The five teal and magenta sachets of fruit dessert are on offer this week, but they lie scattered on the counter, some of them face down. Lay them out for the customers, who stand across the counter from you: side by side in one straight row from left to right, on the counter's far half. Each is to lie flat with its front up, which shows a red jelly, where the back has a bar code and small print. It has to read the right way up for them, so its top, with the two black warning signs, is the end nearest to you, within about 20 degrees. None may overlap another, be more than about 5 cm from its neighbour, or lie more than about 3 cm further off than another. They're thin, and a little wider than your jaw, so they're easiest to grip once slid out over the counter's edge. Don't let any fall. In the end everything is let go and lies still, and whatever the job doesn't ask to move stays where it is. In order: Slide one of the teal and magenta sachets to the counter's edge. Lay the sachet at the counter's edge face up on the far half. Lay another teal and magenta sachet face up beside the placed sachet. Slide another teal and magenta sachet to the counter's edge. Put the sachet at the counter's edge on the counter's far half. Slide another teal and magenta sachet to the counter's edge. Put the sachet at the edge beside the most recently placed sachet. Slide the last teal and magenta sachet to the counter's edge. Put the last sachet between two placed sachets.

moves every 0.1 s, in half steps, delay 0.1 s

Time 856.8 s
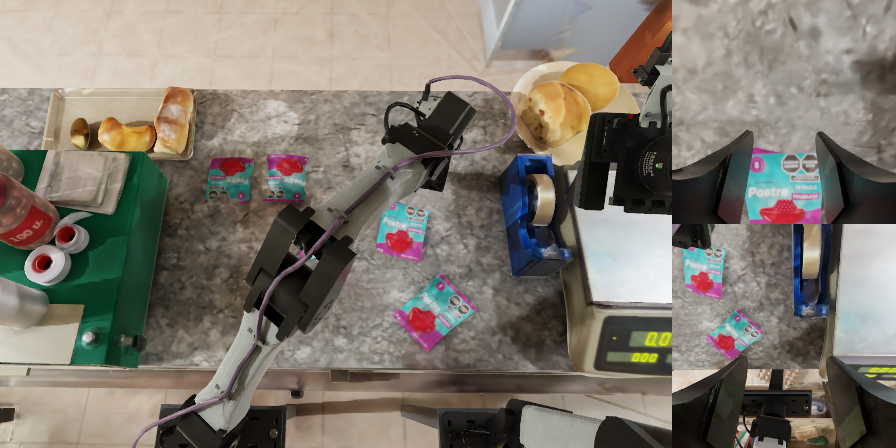C568 R575620307499587549600503497064 L533688349515585550597498475051

R501494488 L492548500500496506500
R500494494 L490546499498496506500
L490544497498496506500
L492536500500496506500
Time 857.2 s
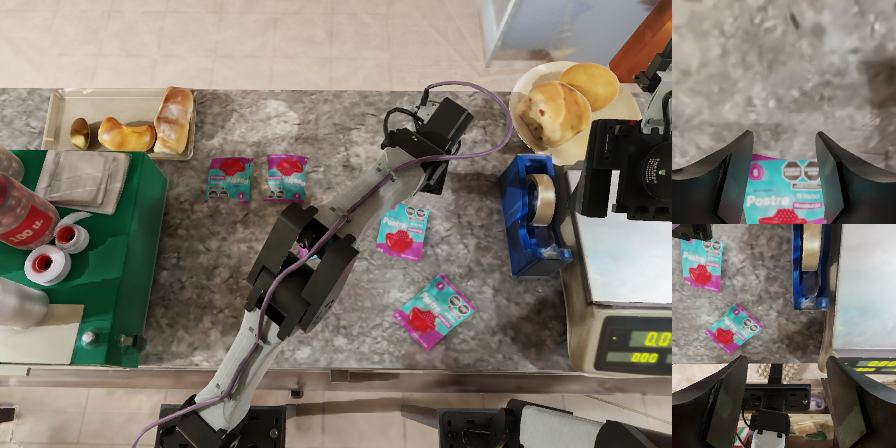C568 R575619305500587549600502497064 L533691349515585550597498475051

L490532497500496506500
L490530497500496506500
L490530497498496506500
L492526500500496506500
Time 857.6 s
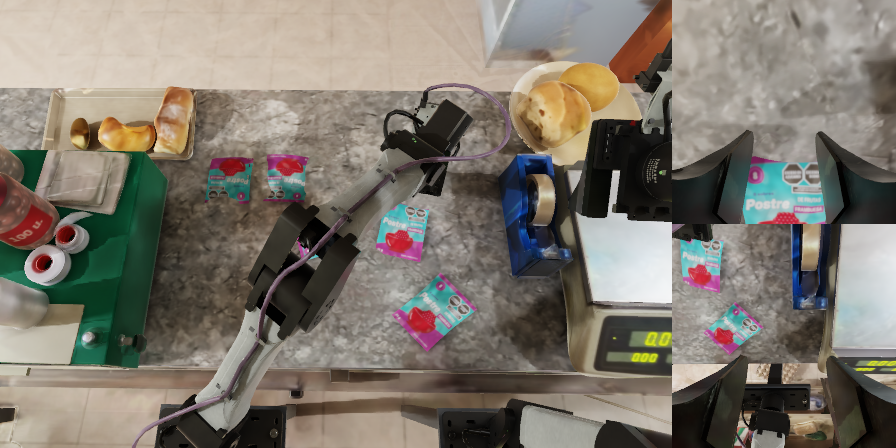C568 R575619305500587549600502497064 L533692349514585550597498475051

L492526500500496506500
L492522500
L494518498
L498508498
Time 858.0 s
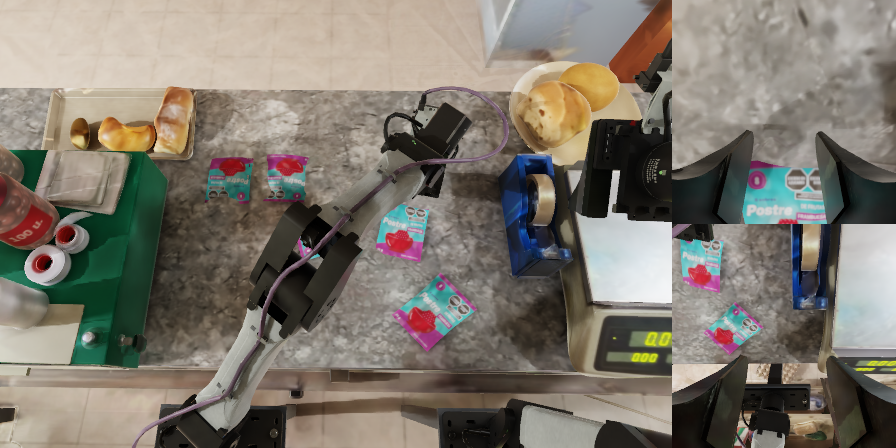C568 R575619305500587549600502497064 L531695349511586550597500477051

hold
hold
hold
hold
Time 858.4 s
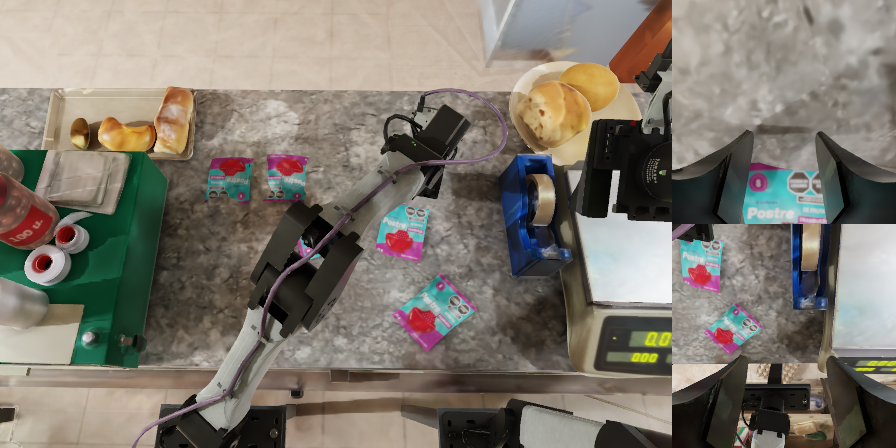C568 R575619305500587549600502497064 L531695349511586550597501477051

hold
L504498496502500496500
L506496494504500494500
L503494480504500494500
L500494468
L499494452500504498500
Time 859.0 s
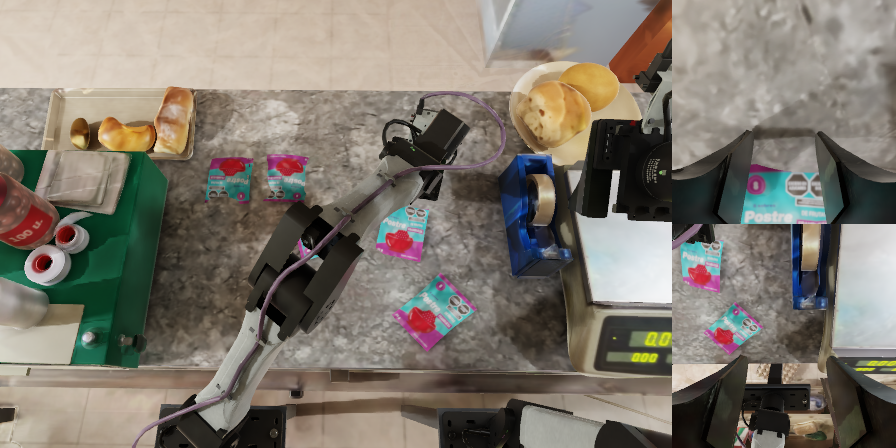C568 R575619305500587549600502497064 L531696349512583554598500478051

L495496436496510498500
L494496428492514500500
L494496424492518502500
L494496424490520501500
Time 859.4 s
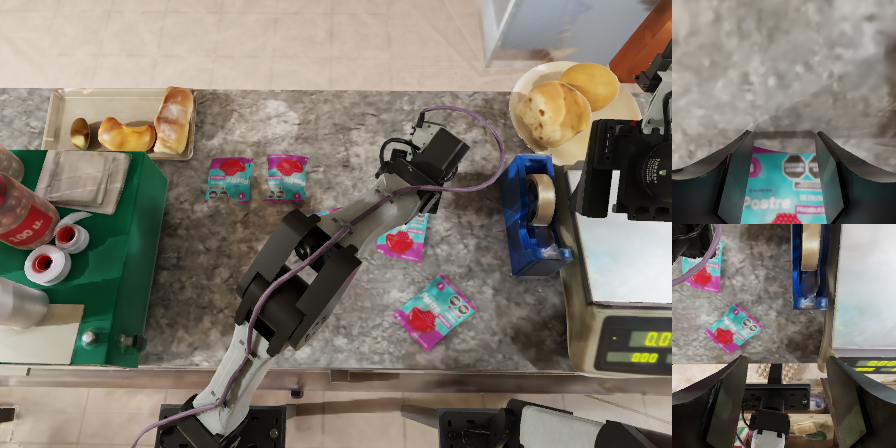C568 R575619305500587549600502497064 L531696341514582555597500476051

L492496419490522501500
L493498415490526501500
L491498413490528501500
L491498409490530501500
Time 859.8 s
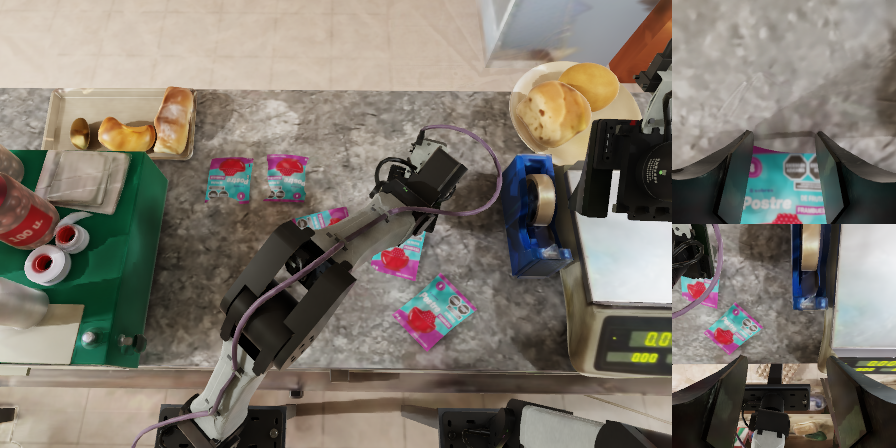C568 R575619305500587549600502497064 L529696332517582554595500470051

L489498407490532501500
L485498403490532501500
L483498401490534501500
L477498399490536503500
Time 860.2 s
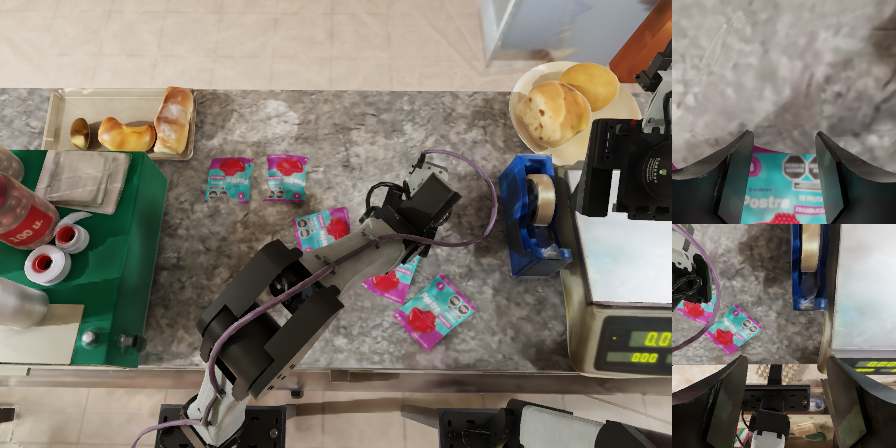C568 R575619305500587549600502497064 L527696321522582552592501460051

L476498397490536503500
L470500394490536503500
L468500394492536504500
L464502396490536503500
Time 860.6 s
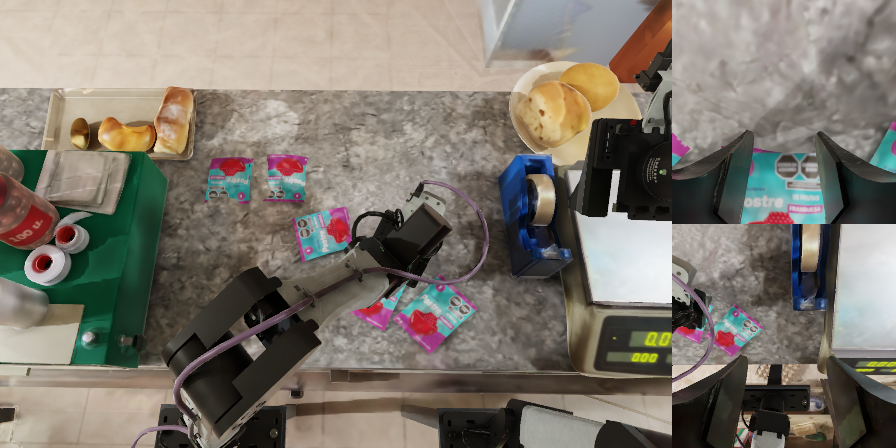C568 R575619305500587549600502497064 L522696307527583548586501449051

L461502398490536503500
L457502402490536503500
L453504401490536503500
L449504401490536503500
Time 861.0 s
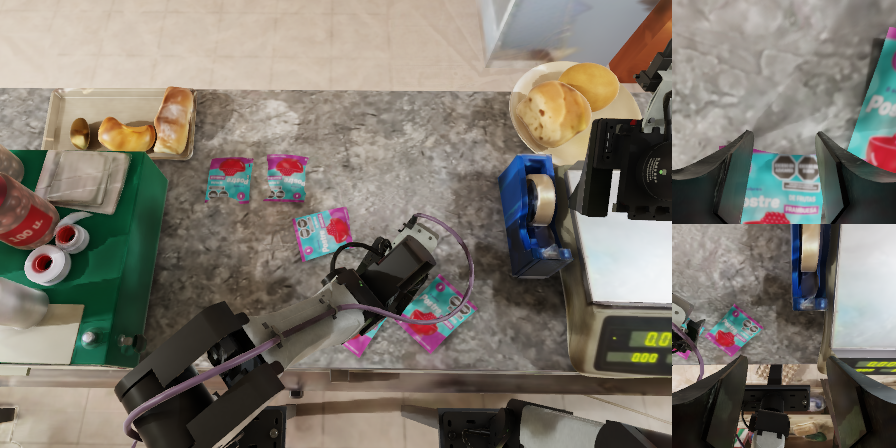C568 R575619305500587549600502497064 L516696294533583544579502439051

L447506401490536505500
L451506411490532505500
L454506421490528505500
L461506436490524505500
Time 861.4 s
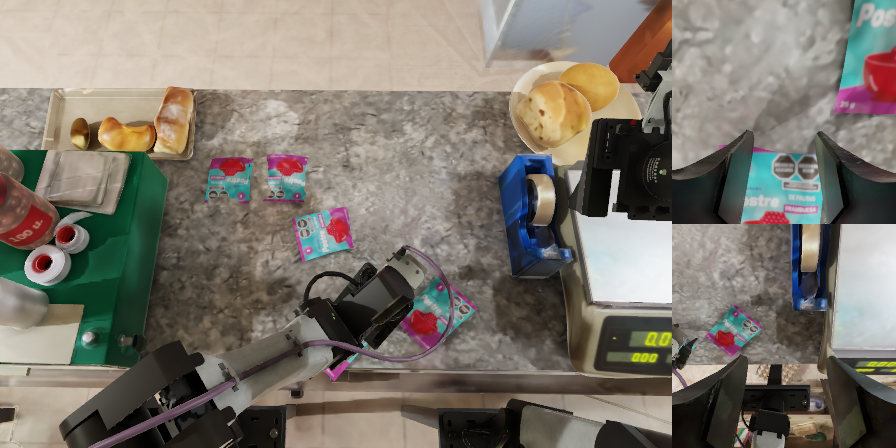C568 R575619305500587549600502497064 L510696284537583541572502430051

L465506444490520505500
L472506454490518505500
L478504461490516503500
L482504465490514505500
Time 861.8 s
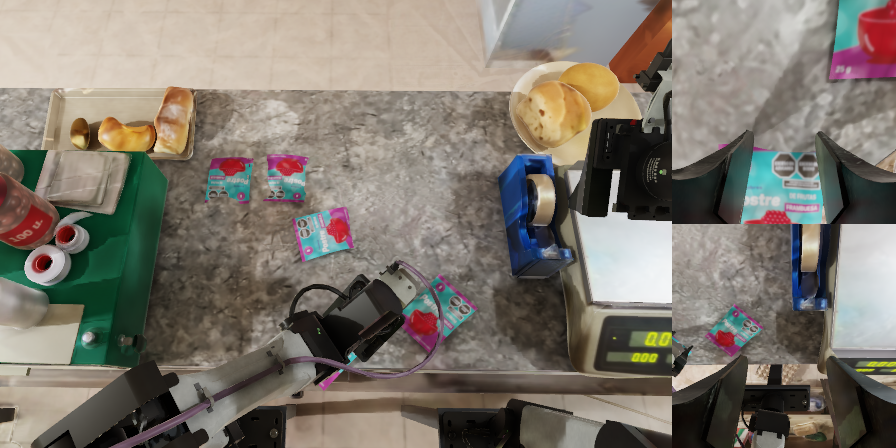C568 R575619305500587549600502497064 L507696280539583539569502427051

L484504469490514505500
L484504471490512505500
L484504471490512505500
L489490475490512505500
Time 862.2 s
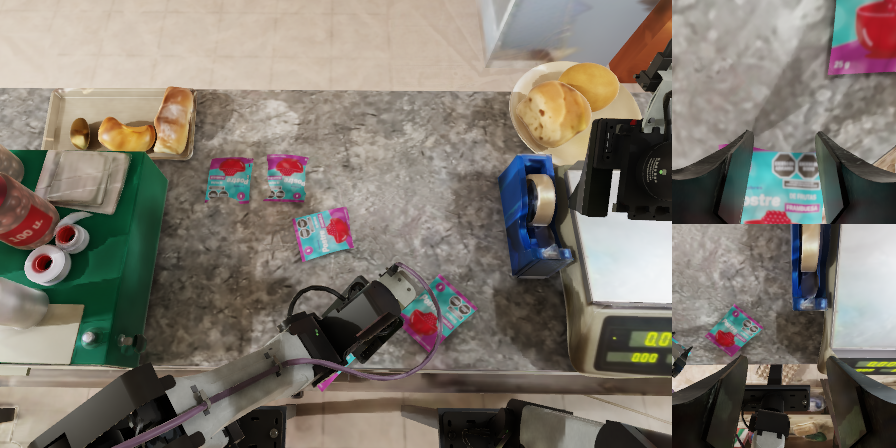C568 R575619305500587549600502497064 L507696280540583538567502426051

L497474484492510504500
L504448494494506502500
L514422505
R504498508504498498500 L481386515498492500500
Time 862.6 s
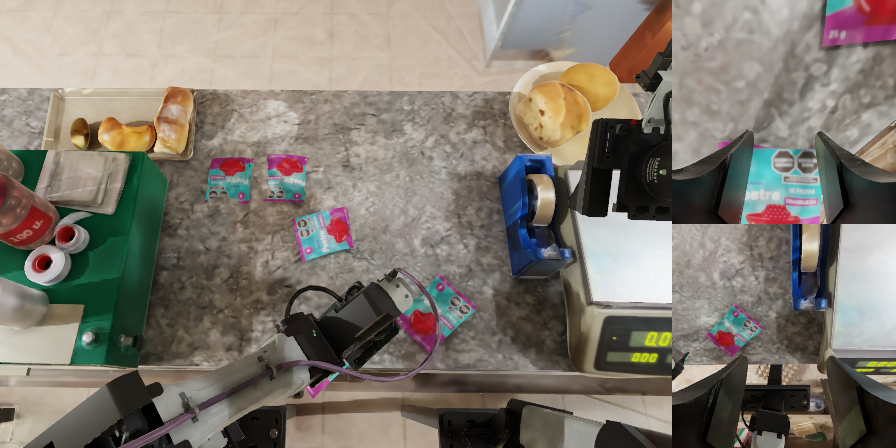C568 R575619305500587549600502497064 L505693277537587533565501424051

R505494516508496496500 L439366517496480504500
R484500531517478487500 L401362515491472510500
R464510542525460477500 L381366514487468513500
R416534536530434468505 L377376507485468513507
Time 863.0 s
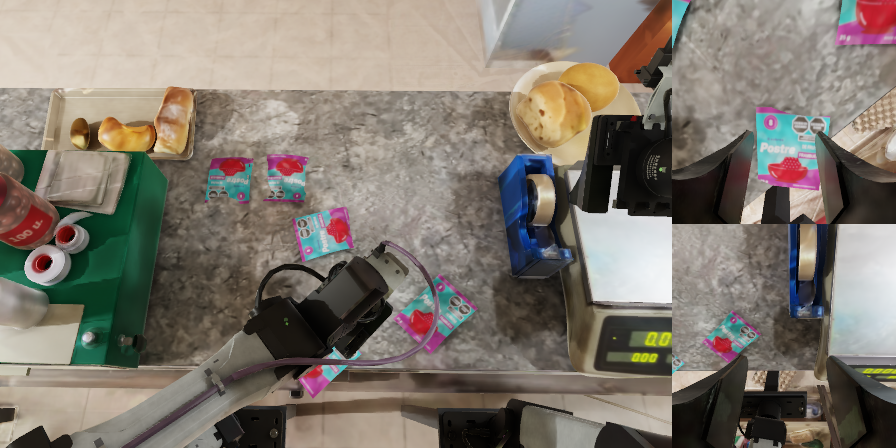C568 R574620308499584554600498504064 L495672281533587537574501433051

R380548530534416462505 L378378503485470513507
R359558512534410462500 L385374510490470507508
R358560502536414466500 L393370518494468502500
R360560491538418470500 L394372526498466500505
